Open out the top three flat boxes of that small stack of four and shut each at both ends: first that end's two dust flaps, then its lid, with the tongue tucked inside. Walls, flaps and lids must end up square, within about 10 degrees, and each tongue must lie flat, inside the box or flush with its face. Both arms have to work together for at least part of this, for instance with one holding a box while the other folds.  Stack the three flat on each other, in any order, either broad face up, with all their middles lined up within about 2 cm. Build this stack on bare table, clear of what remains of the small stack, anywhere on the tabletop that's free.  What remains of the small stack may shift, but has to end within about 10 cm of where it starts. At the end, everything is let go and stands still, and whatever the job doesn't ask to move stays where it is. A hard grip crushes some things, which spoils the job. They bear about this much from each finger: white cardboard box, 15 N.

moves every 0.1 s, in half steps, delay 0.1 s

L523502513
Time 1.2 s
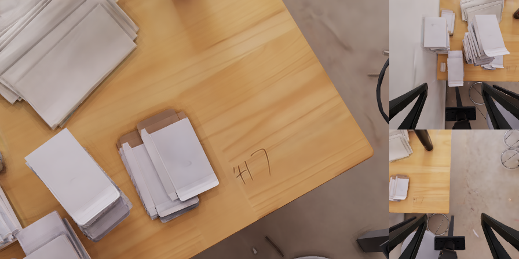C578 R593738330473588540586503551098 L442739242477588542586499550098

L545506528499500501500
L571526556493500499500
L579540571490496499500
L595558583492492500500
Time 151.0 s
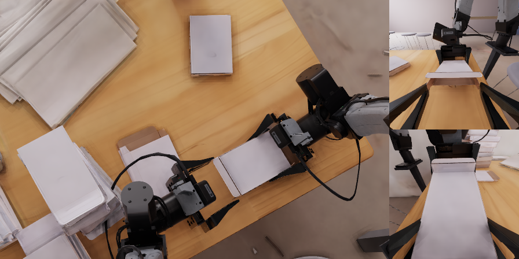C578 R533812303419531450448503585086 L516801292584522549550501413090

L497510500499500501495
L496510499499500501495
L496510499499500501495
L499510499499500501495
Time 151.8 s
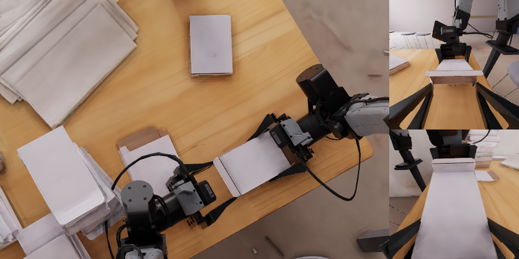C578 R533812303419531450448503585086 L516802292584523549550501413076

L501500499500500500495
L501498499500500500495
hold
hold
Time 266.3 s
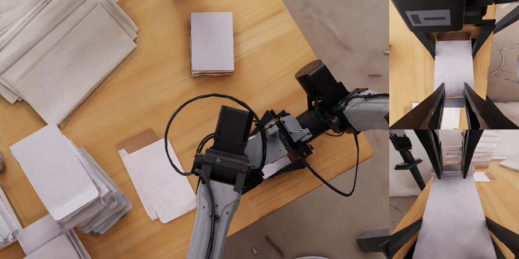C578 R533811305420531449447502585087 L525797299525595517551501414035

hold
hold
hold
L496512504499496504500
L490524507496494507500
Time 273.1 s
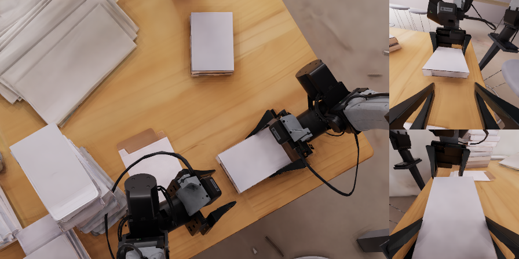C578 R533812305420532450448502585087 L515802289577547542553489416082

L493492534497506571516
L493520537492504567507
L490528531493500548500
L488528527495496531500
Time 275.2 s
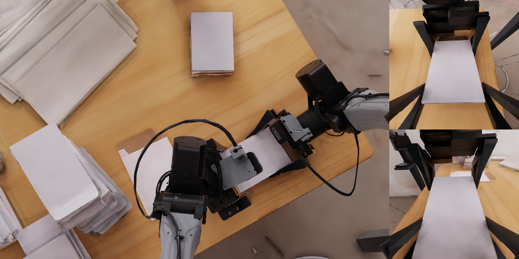C578 R533811305420531450448502585087 L524806298556576534549503413097

L531506526500494497500
L520504519498494496500
L507502510497494497500
L499500501497494497500
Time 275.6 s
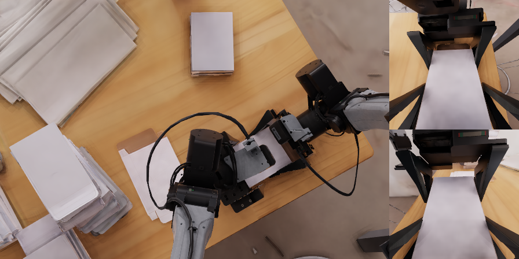C578 R533811305420531450448502585087 L529808301556575534550502413097

L499498501499496499495
L499498501499496499495
hold
hold
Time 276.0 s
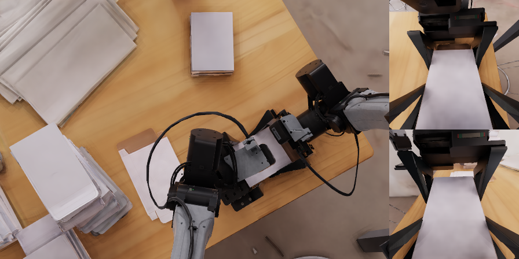C578 R533811305420531450448502585087 L529808301556576534550502413093

hold
hold
L499498501499498499495
L499498501500498497495
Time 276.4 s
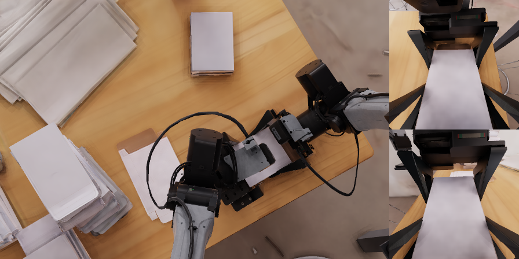C578 R533811305420531450448502585087 L529808301556576534551501414091

L499498501501498499495
L499498501500500500495
L499500499500500500495
L499498501500500500495
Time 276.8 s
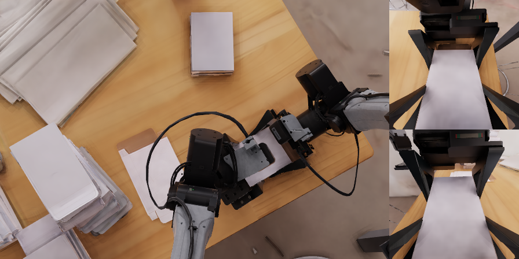C578 R533811305420531450448502585087 L529808301556575534551501414086

L497500500500500500495
R500502500500500500514 L500498500500500500507
R500500500500500500512
R500500500500500500507
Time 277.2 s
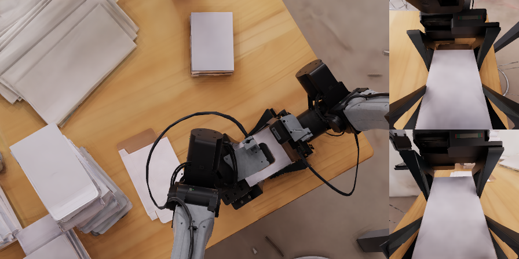C578 R533811305420531450448502585098 L529808301556575534551501414086

hold
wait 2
R503486517506504500500 L493488496505502491500
R507470534514506500500 L486476492511504485500
R518456536515506495500 L490472488515508475500
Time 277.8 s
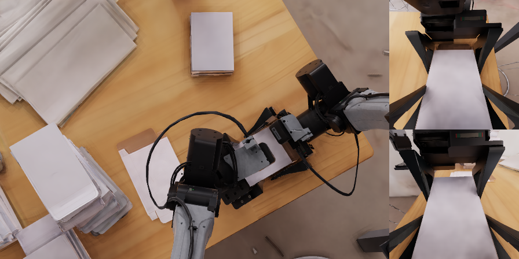C578 R534810305420532450448504586098 L528807302558573536551502414086

R524450539521508495500 L489468482515510470500
R529442536522508494500 L495460482514510464500
R534438531522508491500 L498456479513510460500
R533432529521508489500 L496470475510510457500
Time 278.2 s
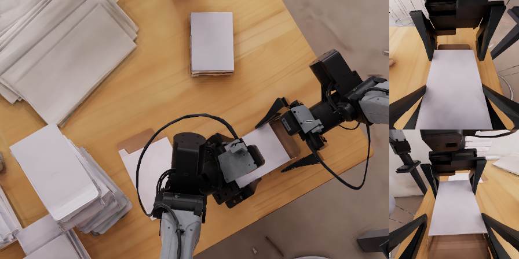C578 R539802308419537454452504587098 L527804302568562539549502413086

R533428529522508488500 L492486473506510456500
R532432524521508487500 L492488471504510457500
R530440523521508487500 L495492470503510459500
R529458513516506485500 L499498472499510463500
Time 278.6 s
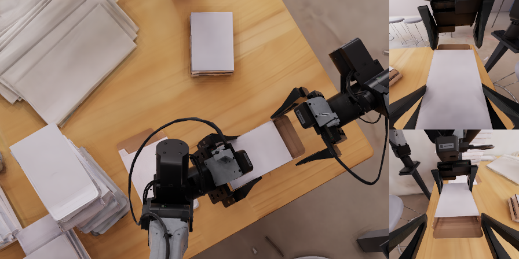C578 R544790310420544459456503590098 L527798303581540542544504410086

R524472506511504485500 L509500473495512468500
R517486505508502488500 L512500476494510475500
R510494507508502491500 L508504480492506482500
R505498510508502494500 L504514479488504489500
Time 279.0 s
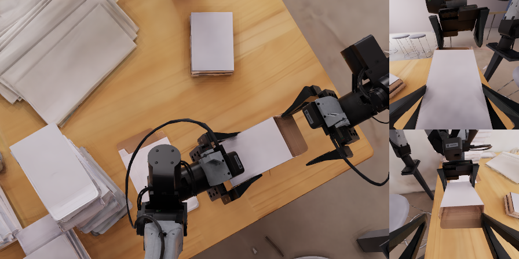C578 R548785309422549461458504590098 L528793303587524542543505410086

R505500510507502496500 L502518477488504492500
R503500508506500497500 L501520479490504496500
R503500508504500496500 L501522479491504497500
R503500508506500497500 L501522479493504499500
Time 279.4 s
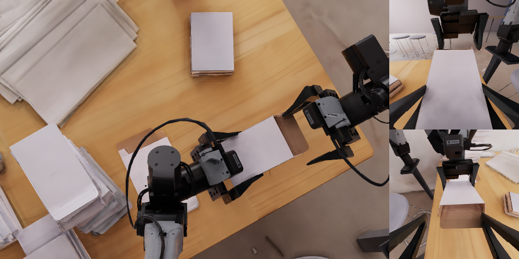C578 R548785309422550462458504591098 L528793303588523542542502409086

R502498510 L499522480493504499500
R502498507 L499520483493504499500
R499498504 L498514490
L497508494
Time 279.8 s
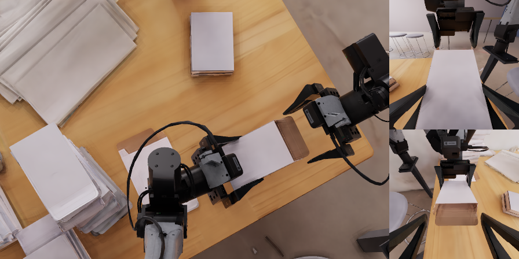C578 R549785310423552463458502591098 L528795301589523539541499409086

L497504497
hold
hold
hold
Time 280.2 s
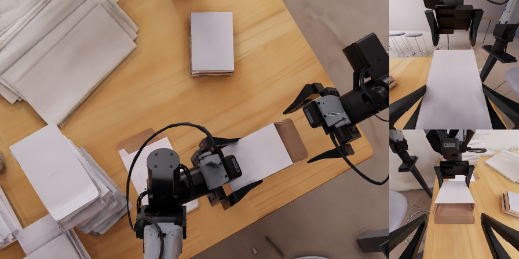C578 R549785311423552463458502591098 L528795300589524539540499408086

hold
R518524498489502506495
R538550497479502511495
R537562496479502513495
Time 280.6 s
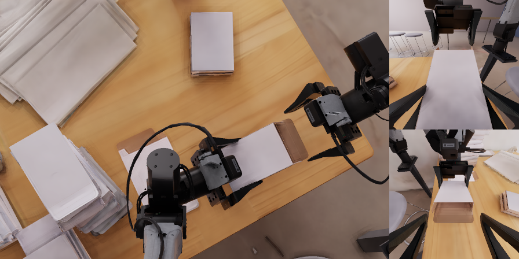C578 R550785312422551464459501591095 L528795300589524539540499408086

R526568486483498512495
R499550472489494509495
R485542464489494506495
R477522460487496505495
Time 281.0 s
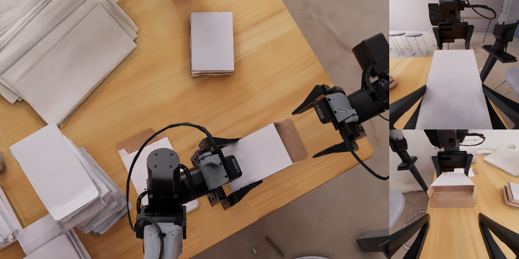C578 R552794313419546463459501591087 L528795300589524539540499408086

R475508457487496502495
R482490472489500495495
R493478488494502492495
R497474494497502492495
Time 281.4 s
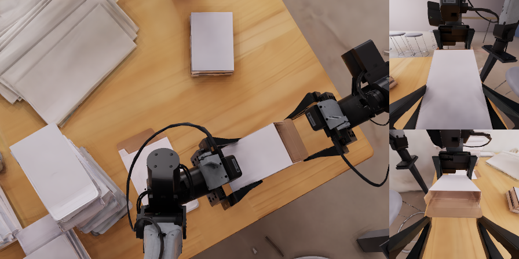C578 R549794311420546461457501590080 L528795300589524539540499408086

R496474499497502494495
R494476495498500496495
R494480492497500497495
R498488496499502499495
